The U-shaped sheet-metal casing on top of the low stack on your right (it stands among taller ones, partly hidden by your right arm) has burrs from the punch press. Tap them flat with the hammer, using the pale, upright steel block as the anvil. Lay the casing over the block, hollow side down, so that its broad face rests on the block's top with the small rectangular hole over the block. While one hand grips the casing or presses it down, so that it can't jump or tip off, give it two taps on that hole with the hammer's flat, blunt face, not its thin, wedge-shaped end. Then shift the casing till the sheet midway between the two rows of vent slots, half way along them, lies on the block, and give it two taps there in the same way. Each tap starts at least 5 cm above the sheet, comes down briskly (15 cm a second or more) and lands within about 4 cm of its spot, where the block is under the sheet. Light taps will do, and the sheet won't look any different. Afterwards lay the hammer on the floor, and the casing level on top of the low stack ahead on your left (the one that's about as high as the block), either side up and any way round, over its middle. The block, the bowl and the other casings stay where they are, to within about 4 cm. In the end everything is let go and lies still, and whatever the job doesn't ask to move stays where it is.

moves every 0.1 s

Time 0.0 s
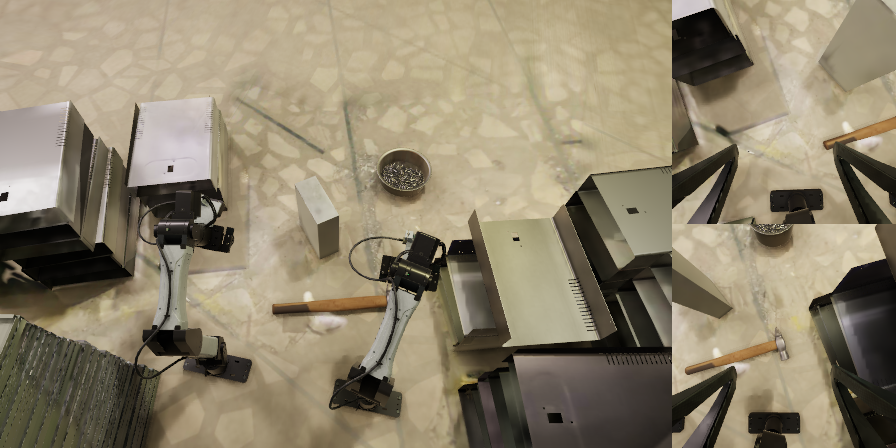C558 R545768375509587549598501480098 L412770404511588546598499478098

R514496501503498500463 L512509497500506500487
R528491502507496500463 L523519495500511500487
R536488504509494499481 L530525493500515501493
R535485508512490498500 L534523492501517500500
R533483511514487498500 L534520494503517500500
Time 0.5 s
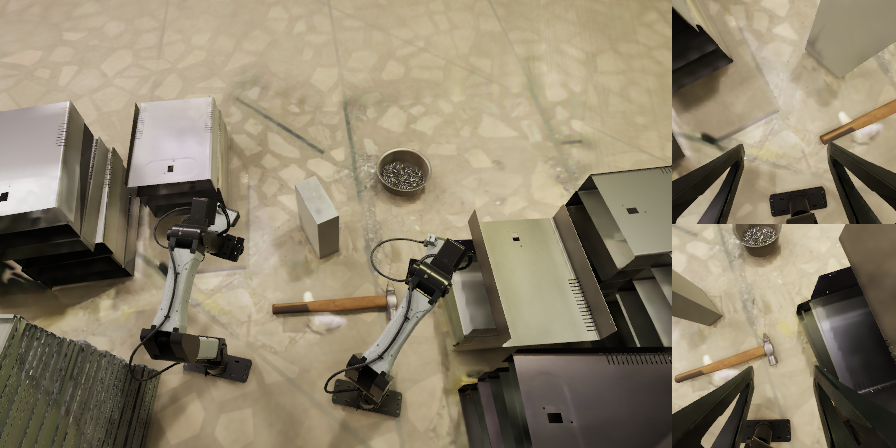C558 R559767374510584554597503478062 L421779402517590541593499464086

R532482511514486498500 L534520495503517500500
R534483512514486498500 L536521495503517499500
R533485512515485498500 L537521495503517499500
R531486511515485498500 L536520494503516499500
R532487511515486498500 L537519494503516499500
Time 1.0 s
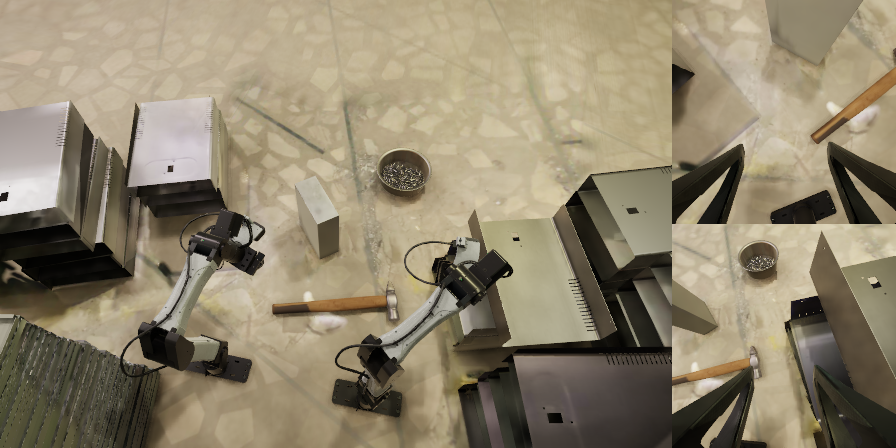C558 R576764376506575566599504486062 L435790398524590535583500444086

R533487511516486498500 L537518494503516498500
R532488511516486498500 L537518495503516498500
R533491510516487498500 L537519495502516498500
R533492510516487498500 L539521494501516499500
R532492510516487499500 L540523494500516499500
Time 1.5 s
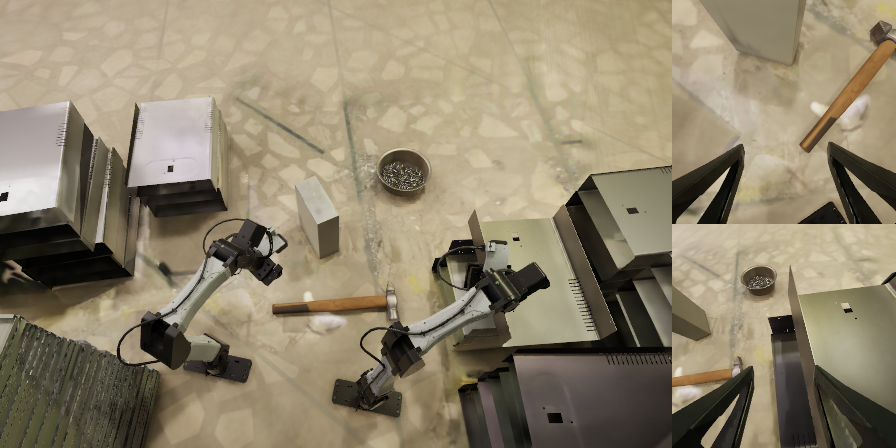C558 R593762378501564577600503497062 L450799395531590531569501427086

R524492509513489499500 L540524493500515499500
R516494507510491499500 L540523493500515498500
R505495505508492501500 L540521493500515498500
R498493505507493502500 L541521493500515498500
R495495504505495503500 L542521492500515498500
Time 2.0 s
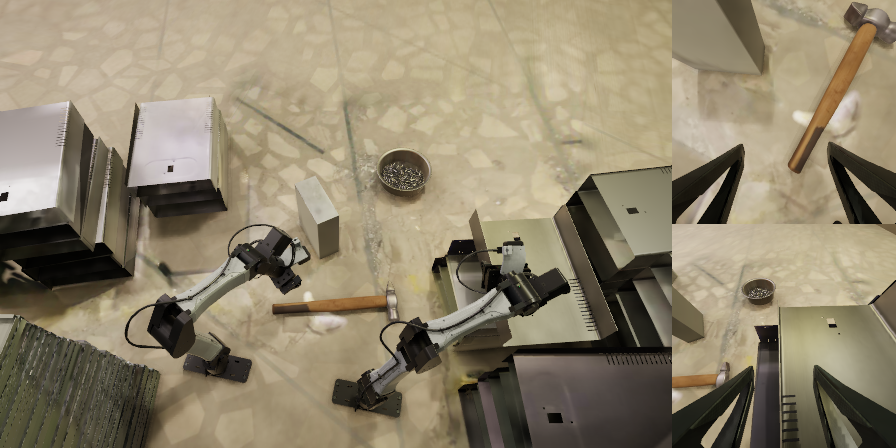C558 R602761379498557582600499504062 L465808392536590524553501416086

R493497502504496504500 L542521491500515498500
R493498501503497504500 L542521491499515499500
R493498501502497504500 L542520490499514499500
R494499501502497504500 L542519490499514498500
R494499502502498504500 L544514492500514497500
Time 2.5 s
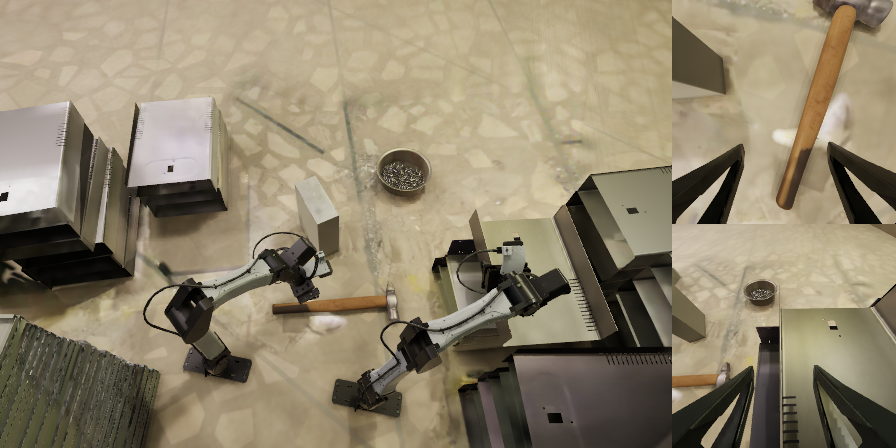C558 R601761379497556583600499505062 L479819388537592515537501407086

R494499502502498504500 L547510493501514496500
R494500502502498504500 L548509494501514496500
R495500502502498504500 L548510492500514496500
R495500502502498504500 L547510492499514497500
R495499502502498504500 L544510492499513497500
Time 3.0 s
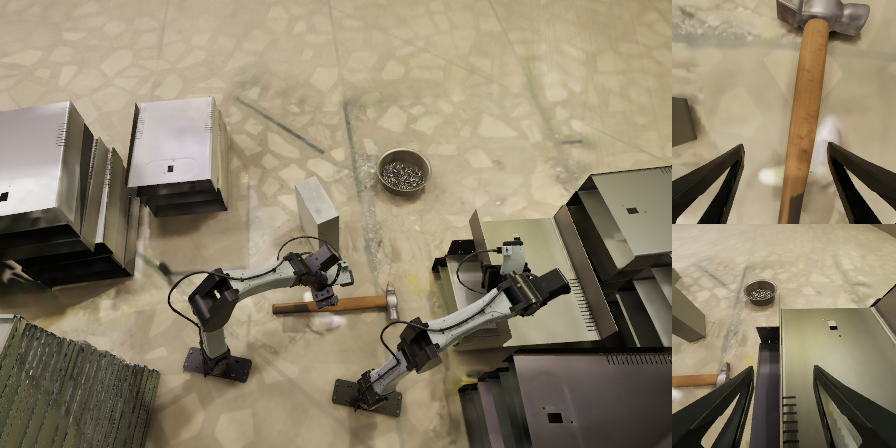C558 R601761379497556583600499505062 L496825386540591509522501402086

R495500502502498504500 L533506493499510497500
R495499502502498504500 L527504492499508498500
R494499502502498504500 L524503493499507498500
R494499502502498504500 L524503493499507498500
R495500502502498504500 L521505493498507499500
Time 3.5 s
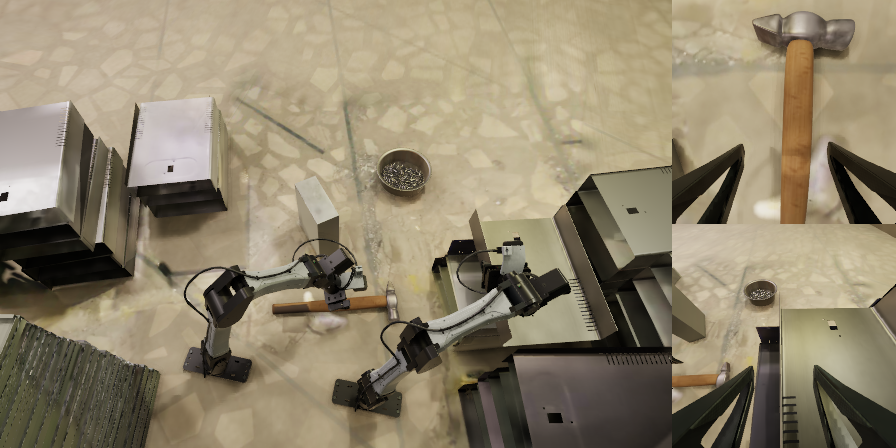C558 R601761379497556583600499505062 L505828384541591507513501401086

R495500502502498504500 L517504493498506499500
R495499502502498504500 L516503494498505499500
R495499502502498504500 L514502494498505499500
R495499502502498504500 L514502494498505499500
R495499502502498504500 L513503493498505499500
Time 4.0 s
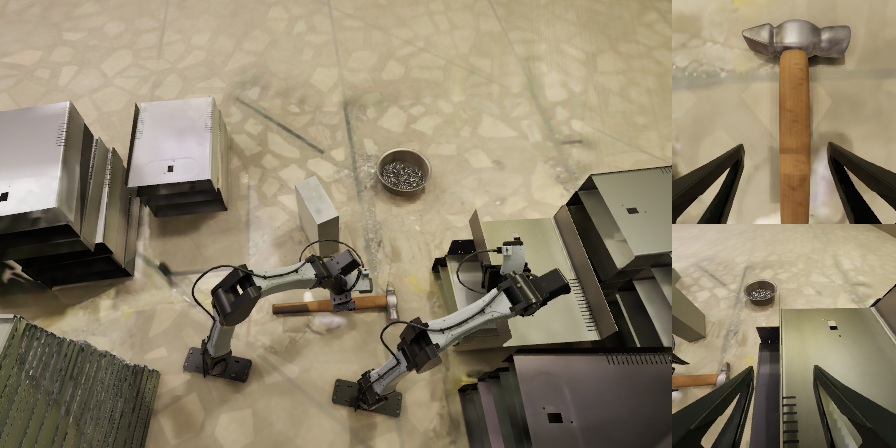C558 R601761379497556583600499505062 L510830383541591505509501400086

R495499502502498504500 L512503493498505499500
R495500501502498504500 L510502494498504499500
R496500501501499503500 L508500495498503499500
R497500500 L507499496498502499500
L506499496498502499500
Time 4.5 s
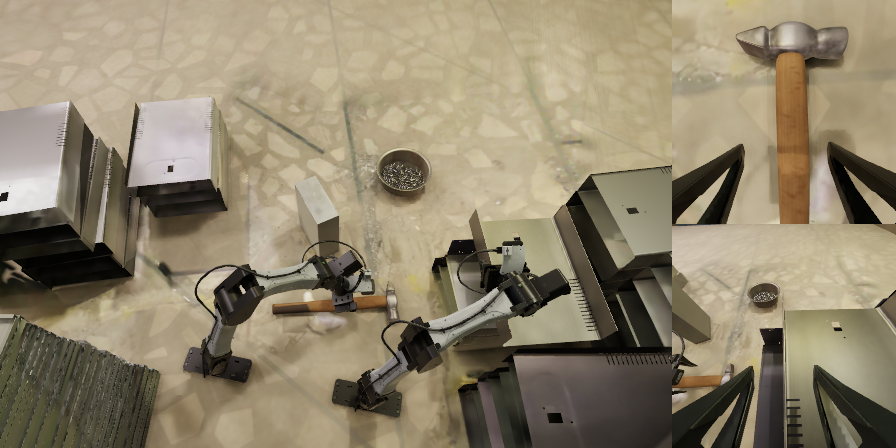C558 R600761380494555583600502506062 L511830383541591504507501400086

L506499495498502499500
L505500495498502499500
L505500495498502499500
L505500495498502499500
L505500495498502499500
L505500495498502499500
L504500496
L503500497
hold
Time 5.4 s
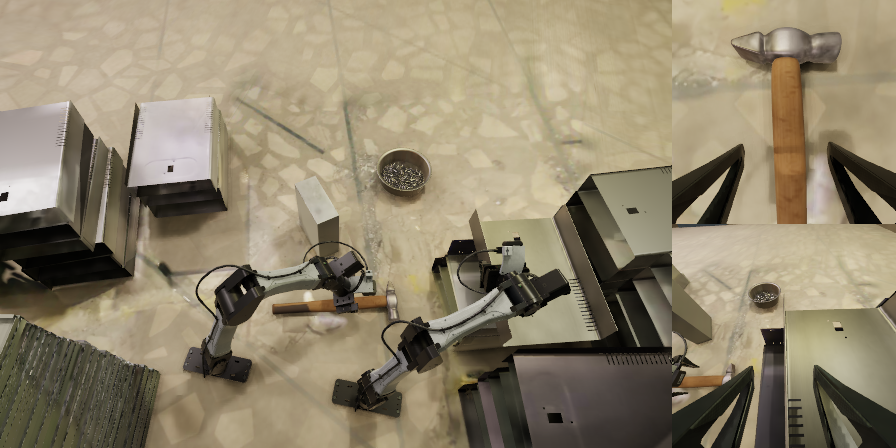C558 R600761380493555583600502506062 L512830382542591502506500400086

hold
hold
hold
hold
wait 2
R501513498494500499500 L507514499500499501500
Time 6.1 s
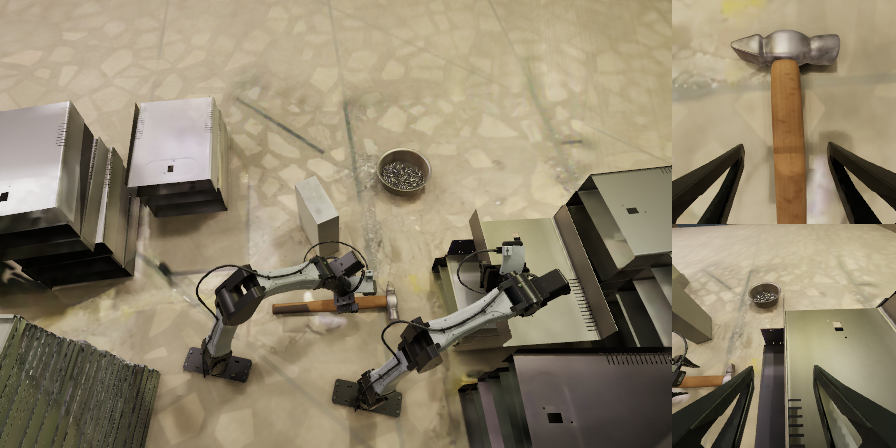C558 R600761380493555583600502506062 L513830382543590502505500400086

R502526496487500499500 L514526497500498501500
R502529495486500499500 L515527498
R503527495486500499500 L513524500500496500500
R502524497488500499500 L512515504501495498500
R502518498491500499460 L510507507502495498460
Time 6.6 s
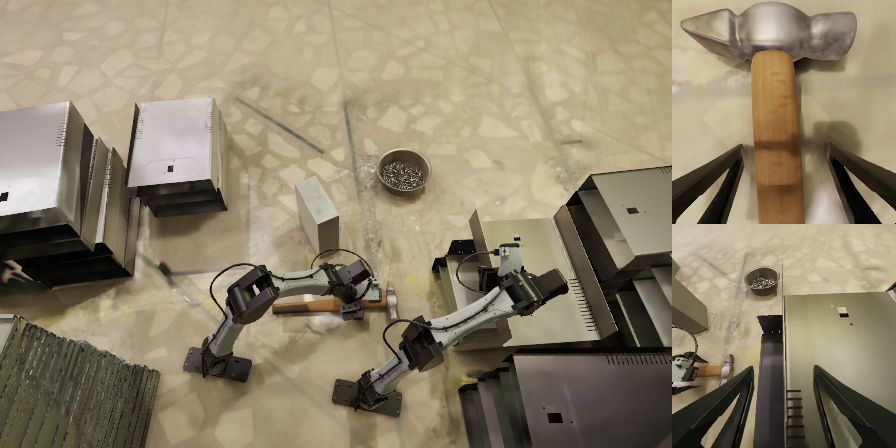C558 R600767378494563577600503506052 L517840379541591500505497400076

R502513498494500499460 L506503506502495498460
R502510498495500499460 L503500506502496499460
R501509499496500500477 L502499504502497499460
R501508499496500500489 L501499502501498499461
R501508499496500500500 L501499502501498499461
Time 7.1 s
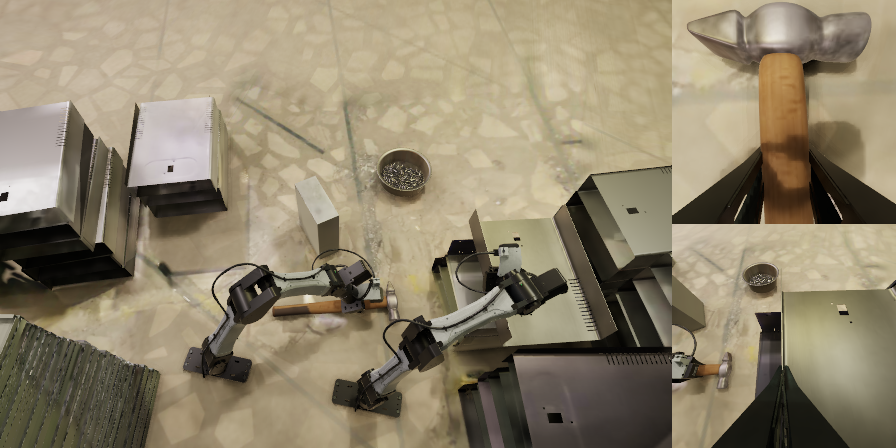C558 R601767378495564576600502506002 L518841380541591502507499400039

R501508500496500500500 L501499502501498499461
R501508500496500500500 L501499502
R500507505496503500498 L500484502
R498507510496507500498 L499469502
R496507514496510500498 L497455502
R497506513496510500498 L498452502
R499506516496513500498 L497440503502499496490
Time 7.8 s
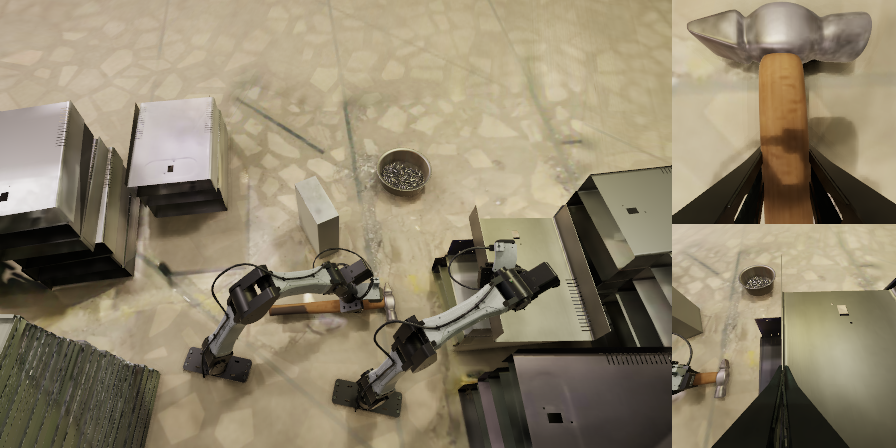C558 R599767382499564577600502500002 L515839379535594500508497400039

R501506518496516500498 L497429505503499493490
R500507520495519500498 L497417506504499491490
R503507514495516500498 L505420508505499488490
R507507506495512500498 L514426511507500484490
R509507501496510500498 L520432513508500481490
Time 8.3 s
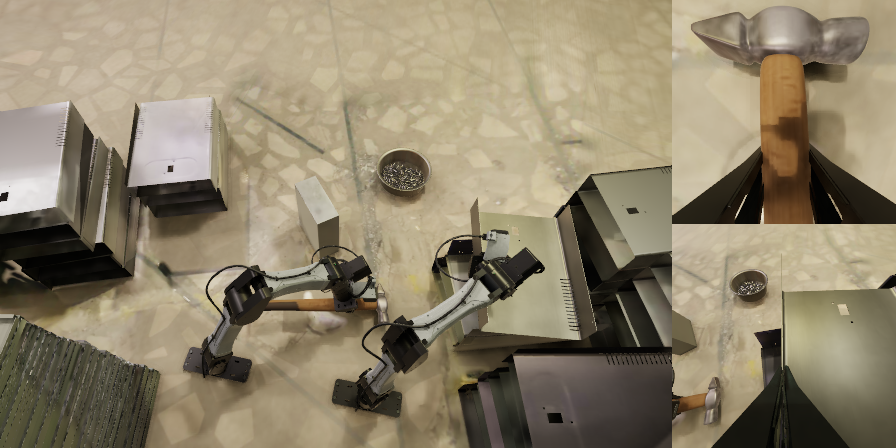C558 R596767388506564576599502490002 L509833377526597496508494401039

R509507505496515500498 L513425513508500481490
R508507505496514500498 L513428513507499481490
R508507503496512500498 L515429514508500481490
R509507506496515500498 L512421515508500480490
R509507503496514500498 L515426515508500480490
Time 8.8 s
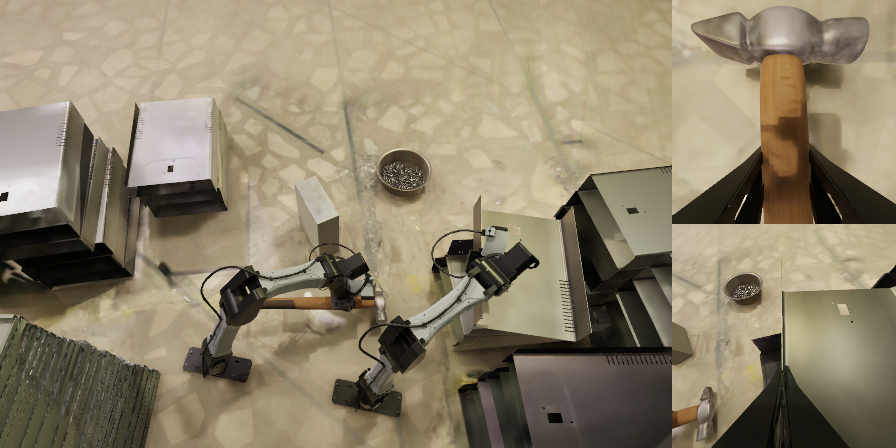C558 R596767391512564576598503482002 L507828376525597496509494401039

R509507502496513500498 L515431514508500480490
R509507503496514500498 L512428513508500480490
R510507509496521500498 L500428515510501480490
R512507516496528500498 L487427518513501480490
R512507511496525500498 L491432517512501480490
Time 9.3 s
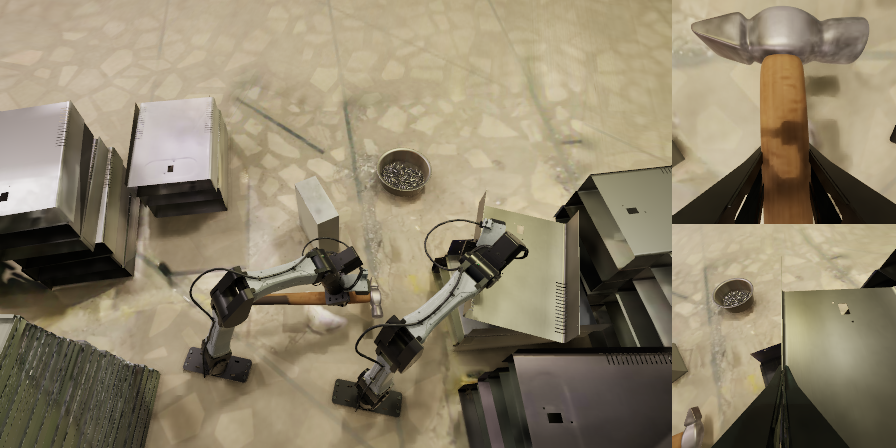C558 R596767397521565573595503470002 L501819378528596499509496400039

R517507509496527500498 L485438517513501481490
R521508508496530500498 L483445517514502482490
R526508509496535500498 L476450517515503483490
R530508510496538499498 L472447518516503483490
R534508508496539499498 L474444521518503481490
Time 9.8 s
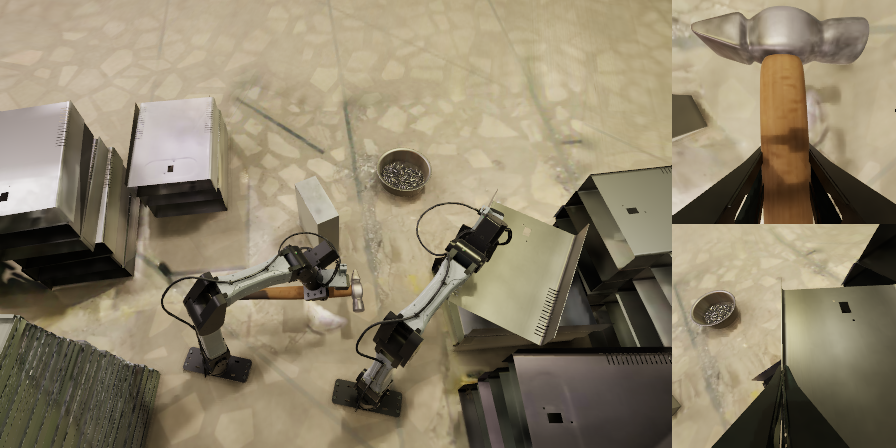C558 R597767404537566565585504448002 L487813380530595505508502400039

R537507505496540499498 L475443521518503481490
R539508500496540499498 L475445520518503481490
R539509496496541499498 L475448520519503482490
R536509491495539499498 L474451519518504483490
R534509488495537499498 L474452517518504483490
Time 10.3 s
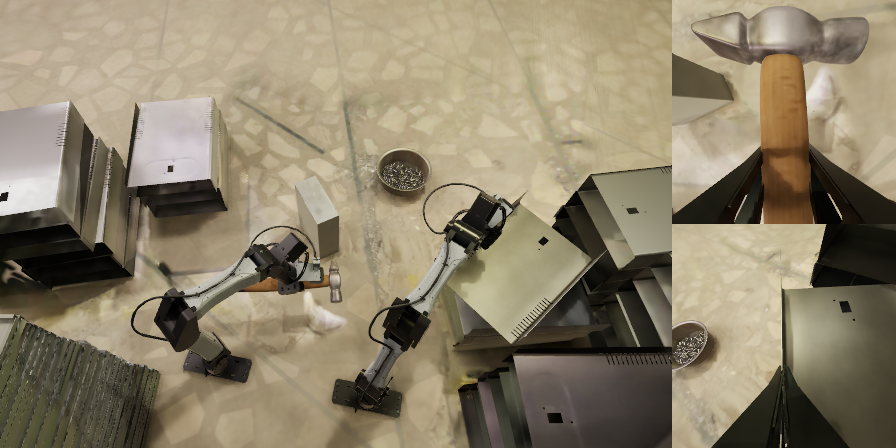C558 R607767411556566549562505422002 L470806385534593515508513401039

R529509485495532499498 L481454516517504484490
R524510483495527499498 L488456513516505484490
R517510482495521499498 L501460510514505484490
R513510483494516499498 L510464508512505484490
R510510484494513499540 L515466507510504484490
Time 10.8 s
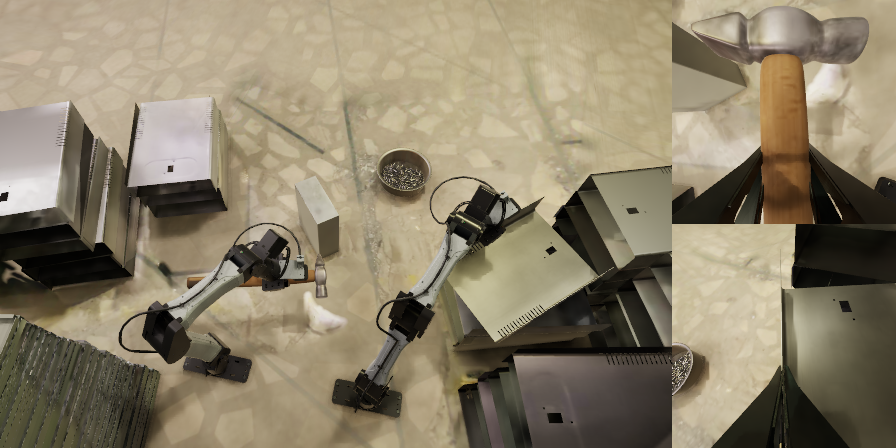C558 R611768410564567539548505412008 L461803386535592520506519402039

R509509485494512499540 L517466507510504484490
R509507487495510498540 L517466508509503484490
R509500492498508496531 L517466508509502484490
R509494495500507495524 L517466508509502483490
R509494496500506495509 L517466509509502483490
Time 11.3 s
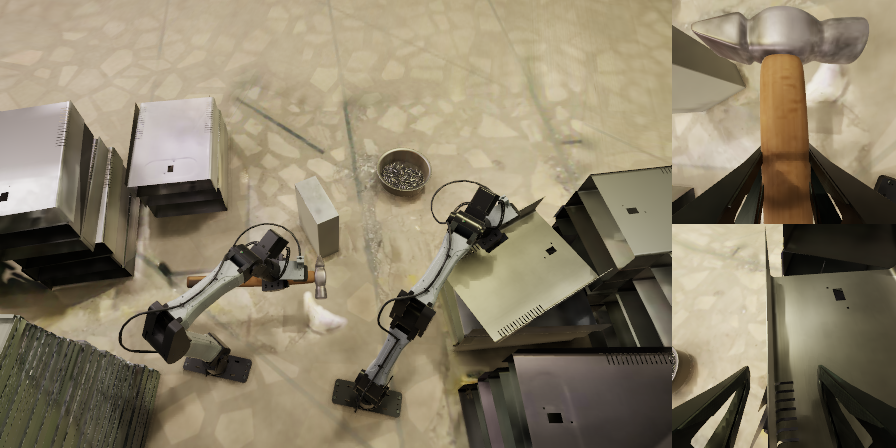C558 R611771408563571532544502410070 L461803386535592520505519402039

R509494495500506495500 L517466509510502483490
R509494496500506495500 L517466509510502483490
R509494496500506495500 L517466509510502483490
R499485491503506491500 L517466509510502483490
R488476485505506487500 L517465509510502483490
R482470481507507485500 L517465510510502483490
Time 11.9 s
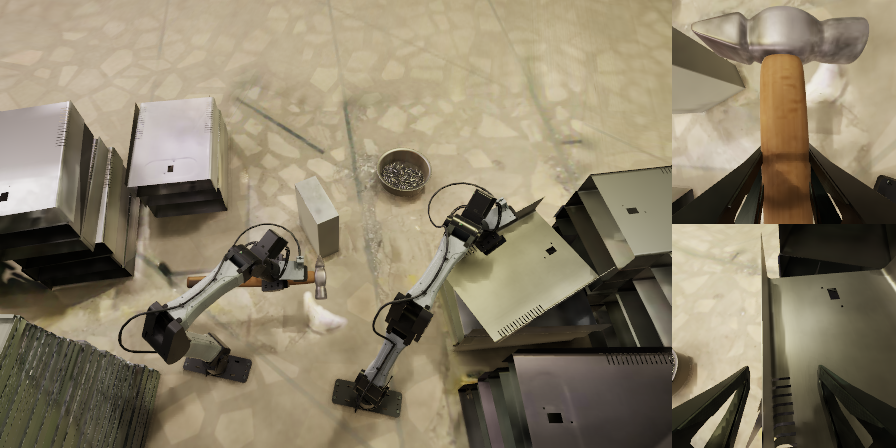C558 R608771405566568532542501409070 L461802386536591519505519402039

R476466479511508485500 L517467510510502484490
R478459481518510484500 L517469510510502485490
R480460476524514485500 L516470511509501486490
R482459473529516486500 L516470511509501486490
R484463472532518488500 L516470511509501486490
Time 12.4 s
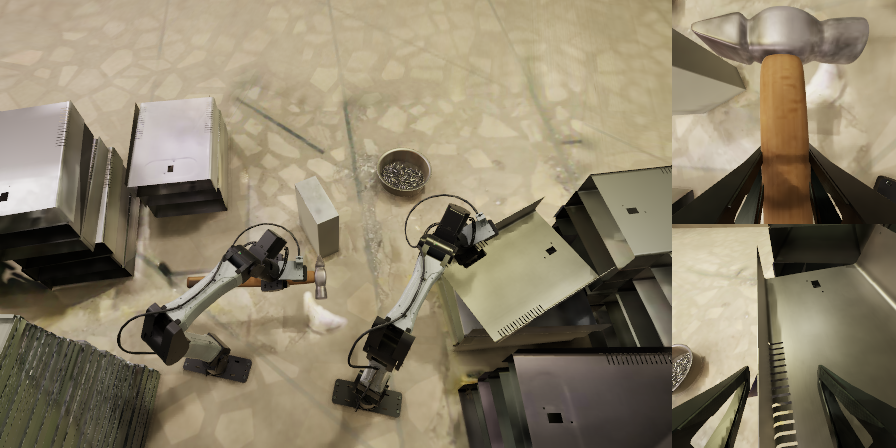C558 R595767395573559536537511408070 L461802386537591519505519402039

R485467473533518489500 L516470511509501486490
R486469473534519490500 L516470511509501486490
R485471473534519491500 L516471511509501487490
R485471471535519492500 L515475511509501488490
R485472469535519493500 L513481510507501491490
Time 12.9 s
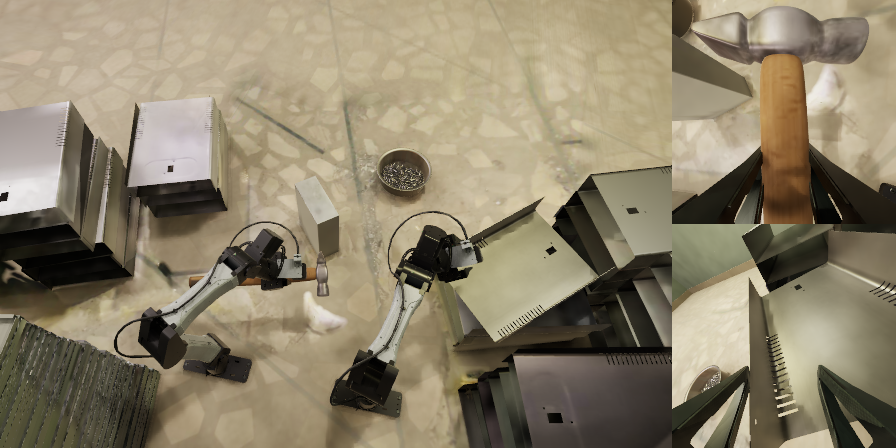C558 R585765385580544541524538411070 L463798386544587522506522403039

R485473467535519493500 L510486509506500494490
R484475467535519494500 L508488509505500495490
R485480469535520494500 L508488509505500495490
R487484469534520495500 L508488509505500495490
R489489470534520495500 L508488509505500495490
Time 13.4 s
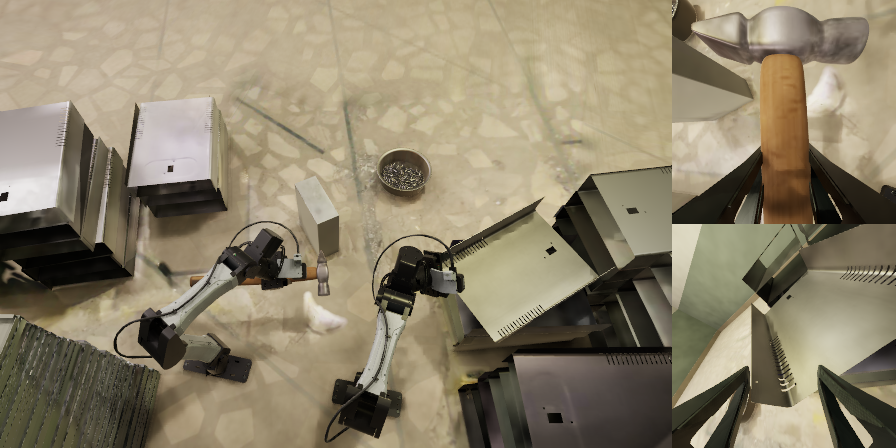C558 R576765375587529541513566426070 L463797386544587522506522403039

R491492471534520496500 L508488509505500495490
R492496472535520496500 L508488509505500495490
R494498474535520496500 L508489508505500496490
R495503475535520496500 L506490507504500496490
R496505477535520496500 L505492505503500497490
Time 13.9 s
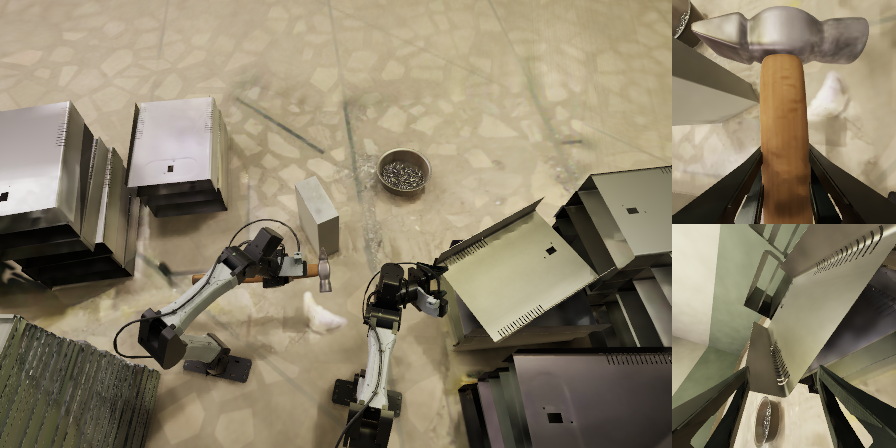C558 R570772369592516534504585448070 L465795388547585525506525403039

R498509479536520497500 L503495503
R499509480535520497500 L502496502
R501502482530517497500 L502496502
R500500484527515497500 L502496502
R500500485525513498500 L502496502
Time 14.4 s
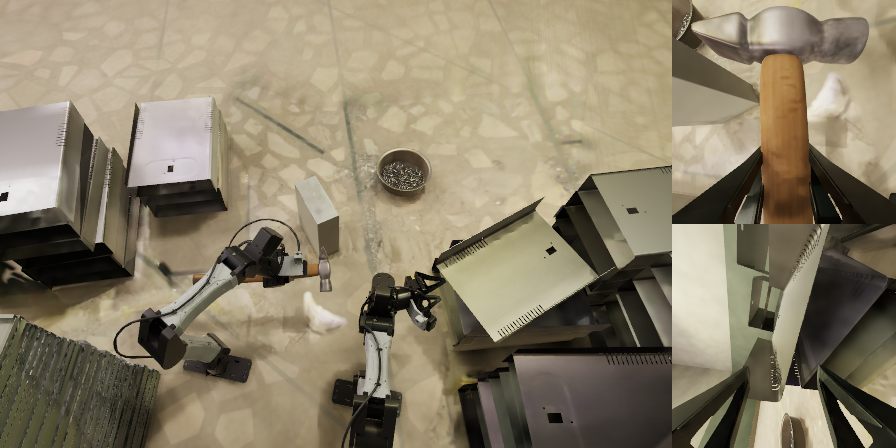C558 R569779366597507525500596473070 L465795388547584525506525403039

R499502486522512498500 L502496502
R499503487519511498500 L501497501
R499501488517510499500 L501497501
R499500488516510499500
R499500488515509499500
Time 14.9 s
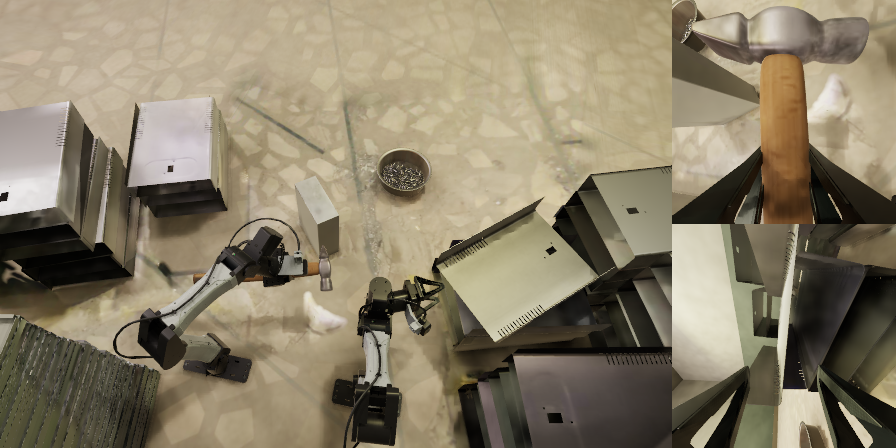C558 R569783365598503519500599488070 L465794388548584526507526404039

R499503488513509499500
R499504488512509499500
R499500489511508499500
R499497490509507499500
R499495490507506500500
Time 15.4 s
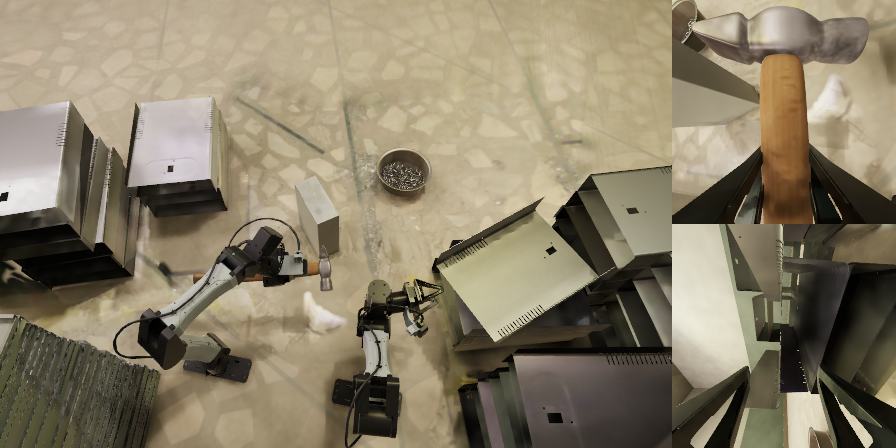C558 R569785364599501516500600496070 L465794388548584526507526404039

R499496490505505500500
R499497491504505500500
R499497491503505500500
R499497492503505500500
R499497492503505499500
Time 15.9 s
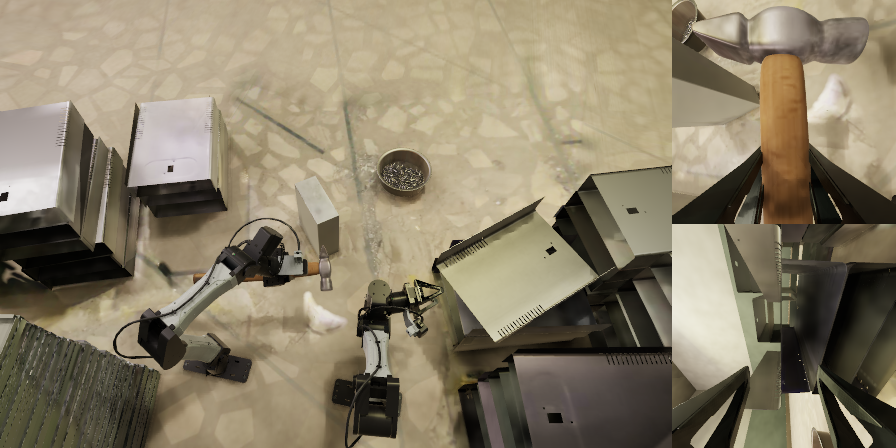C558 R569785364599501515500600497070 L465794388548584526507526404039

R499497492503505499500
R499497492502505499500
R499498491501504500500
R499499491501504500500
R499499491501504500500
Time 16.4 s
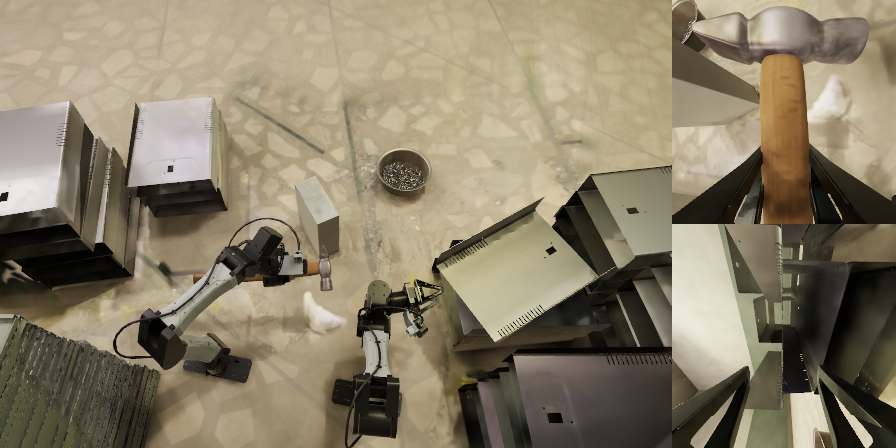C558 R569784364599500515500600498070 L465794388548584526507526404039

R499499492501504500500
R499499492501504500500
R499499492501504500500
R499498492502504500500
R499498492502504500500
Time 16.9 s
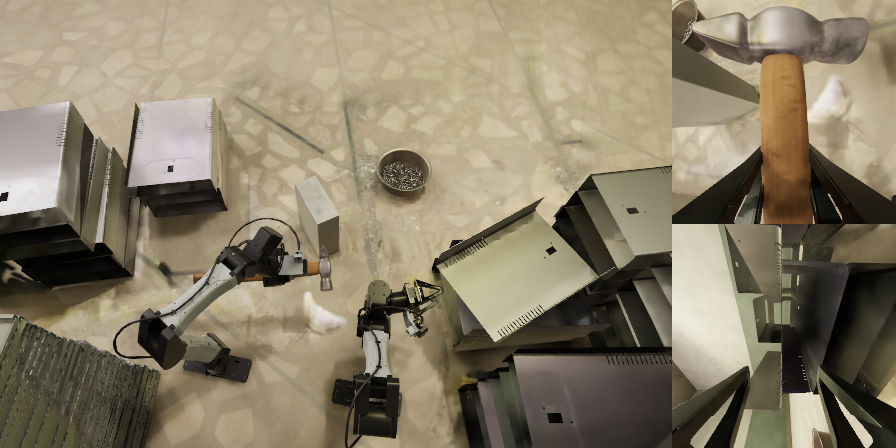C558 R569785364599501515500600498070 L465794388548584526507526404039

R499498492502504500500
R513498500502505500500
R526497507502506499500
R526496508503505499500
R528490514505503499500
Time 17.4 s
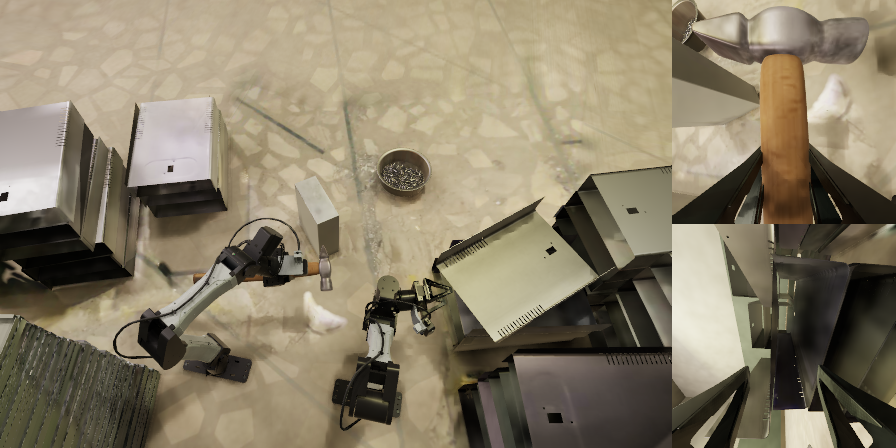C558 R576788365599502511498600493070 L465794388548584526507526404039

R529486517507501498500
R526483515508502498500
R524487514506502498500
R522487513505502498500
R519487511506502498500
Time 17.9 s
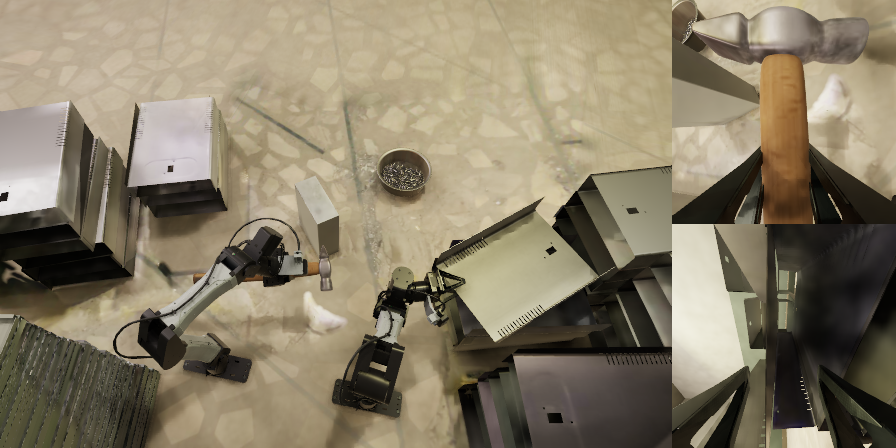C558 R586787372599503510498600495070 L465794388548584526507526404039

R515487507505503498500
R506488502505502498460
R503488500505502497460
R502488498505503497460
R501489498505503498468
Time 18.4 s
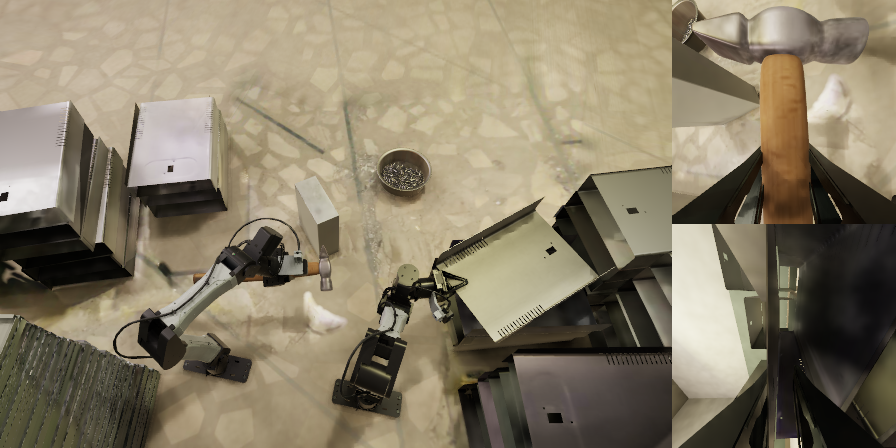C558 R589785374599501511499600499012 L465794388548584526507526404039

R501491497504503498477
R500499496499503500500
R501501496498503500500
R500501496498503500500
R499486496502503499498 L494495502503500500490
R498471497505503498498 L488489504506500499490
R498457496508504497498 L482484505509501498490
R498454496509504496498 L483487505509501499490
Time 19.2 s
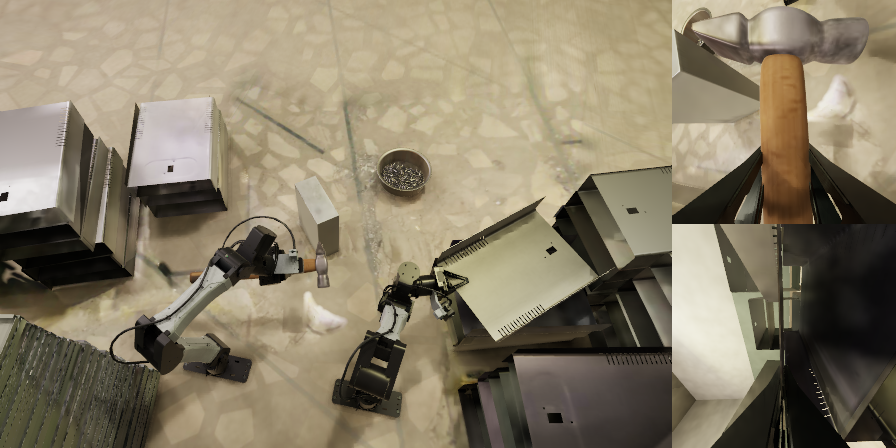C558 R589782374599501511499600500002 L462790389550580532509532406039

R496443496509504495498 L483489505509502500490
R494432496511503495498 L483493505508503500490
R493420496513503494498 L481493506509503500490
R494427494515503493498 L485498505506502501490
R494432493518503492498 L492503502504503501490
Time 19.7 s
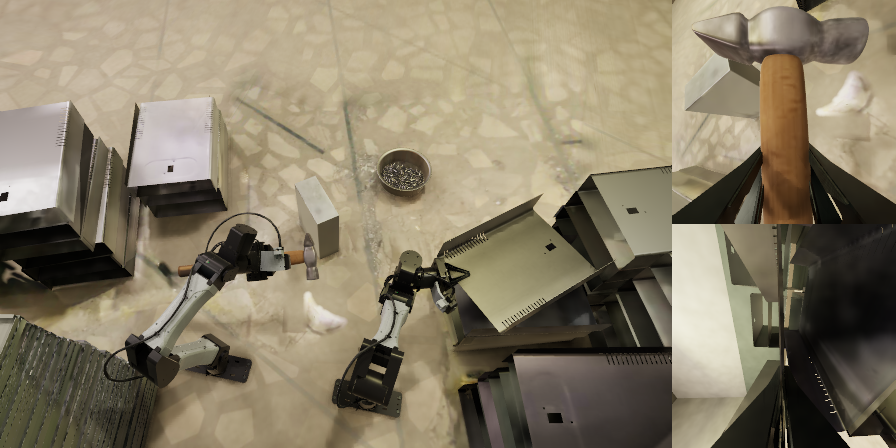C558 R588776376599506511495599490002 L455782392552574543510544411039

R494422491521503491498 L491503503504504501490
R494424489522504491498 L493506503502503501490
R494427489523504491498 L494507503
R493417487526505490498 L491503503503502501490
R494419486527505490498 L494506503502502501490
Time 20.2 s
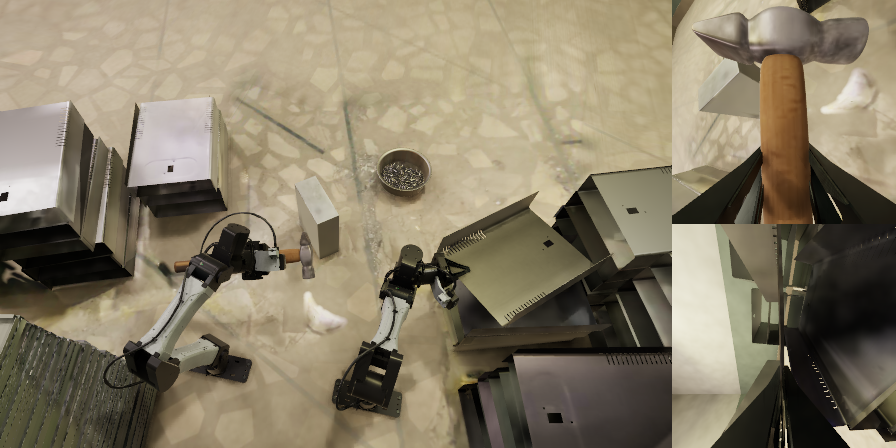C558 R588772378599508513494598484002 L452779392554571545509549413039

R495421485528506490498 L495507503
R495425483530506489498 L499510501
R496427481531507489498 L501512501
R496427481531507489498 L501513502
R496427481531507489498 L501513502
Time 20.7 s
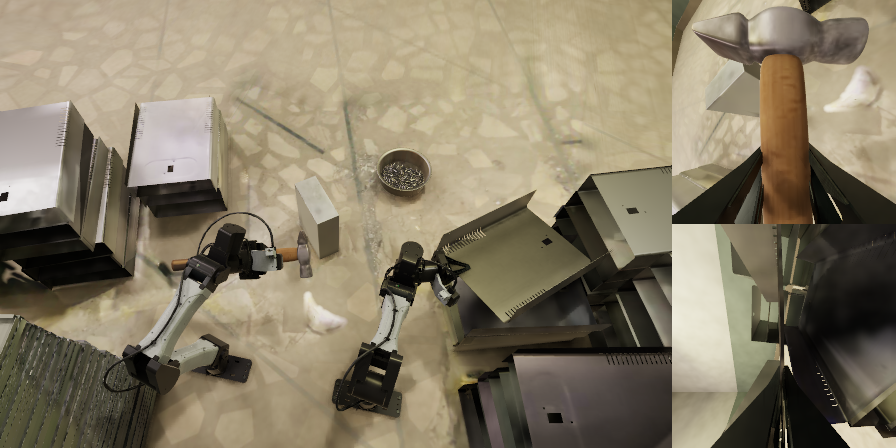C558 R587771379599509514493598482002 L451778392554570547509551414039

R496427481531507489498 L501513502
R496428481531507489498 L501513502
R496428481532507488498 L501513502
R496428481532507488498 L501512502
R496428481532507489498 L501509502
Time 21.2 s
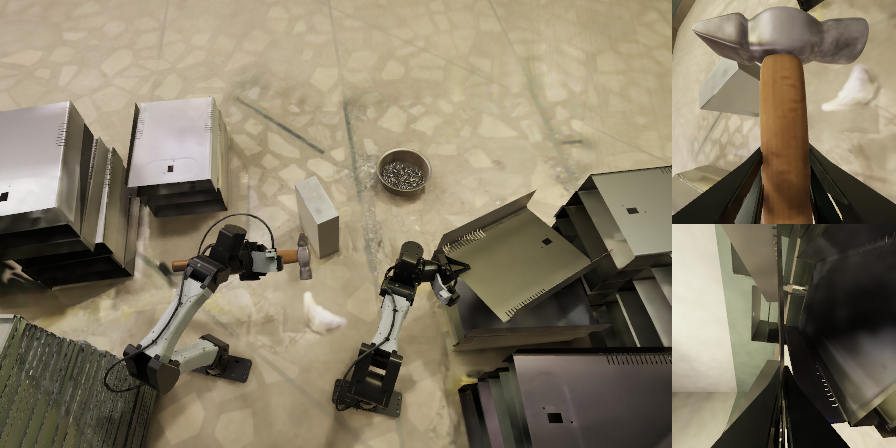C558 R587771379599509514493598482002 L451781392553571545508549413039

R496428481532507489498 L502504503
R496428481532507488498 L502501503
R500500500500500500498 L500500500
hold
R500497499
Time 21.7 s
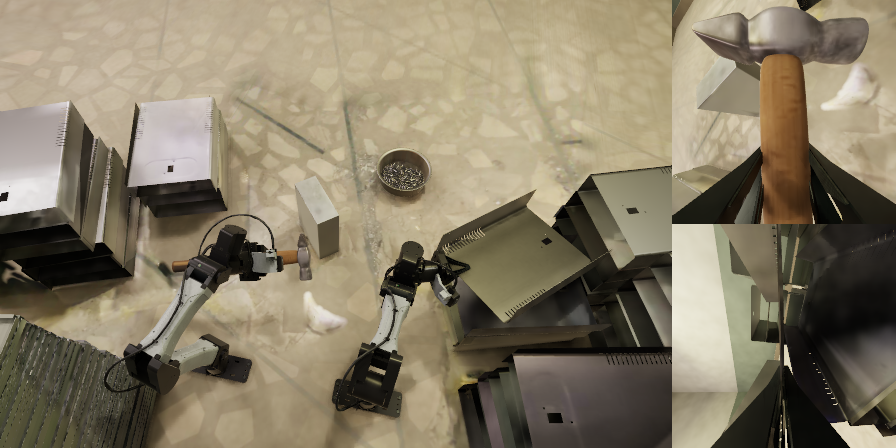C558 R587772379599510514493598483002 L451781392553572545507549413039

R500496498
R500495498
R500495498
R500495498
R500495498
R500495498
R499482495504502497498 L490490504506500499490
R498469492509503495498 L480481509511501497490
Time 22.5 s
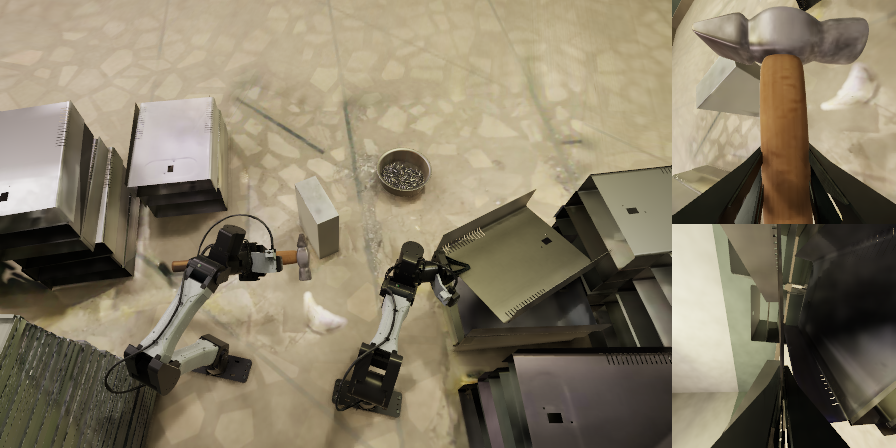C558 R588772379598510514492598483002 L449781393554571546508550414039

R497455489514504493498 L472473513516501496490
R496441487519505492498 L471468515518502496490
R495427484525506490498 L476469515519505496490
R495428484525506490498 L490478509513507497490
R494416480532508488498 L491476510513508497490
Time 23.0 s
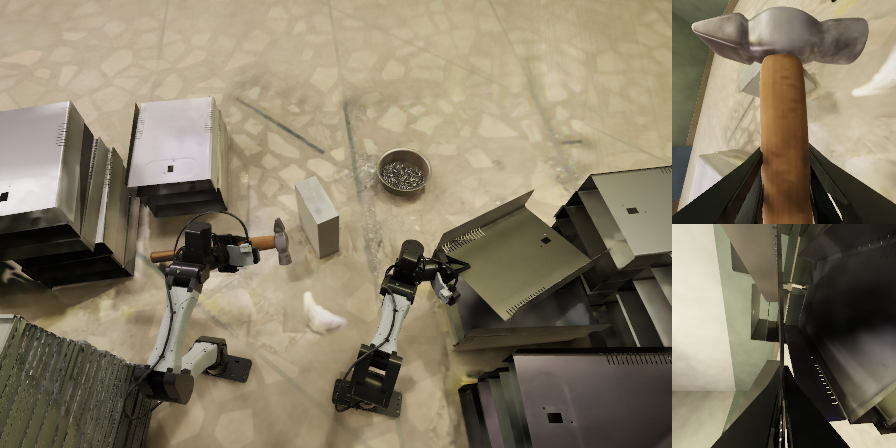C558 R587770379598511515492598480002 L436772399553559561514565426039

R495417480533508487498 L498482505509508497490
R496419479534508488498 L502485501506508497490
R496421478535508488498 L506488500504506498490
R497421478536509488498 L508491498502505498490
R497421478536509488498 L507492499501504498490
